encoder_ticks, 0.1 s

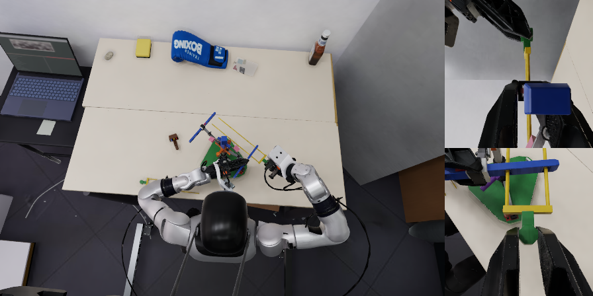R joints 109 -113 -148 -23 89 64 32, 244 -144 222, 40 54 -74, 79 -61 -1, 14. L joints -44 48 -47 -37 30 4 -13, 244 -64 218, 36 -93 -1, -1 0 -100, 18. Camera -13 14 1079, 33 1 -94, 6 -100 1
3292,767,363,1788,3060,2777,2416,14,1552,2595,1513,1622,2391,2088,1896,18

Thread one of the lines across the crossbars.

3259,759,380,1787,3069,2785,2402,0,1552,2595,1513,1622,2391,2088,1897,0
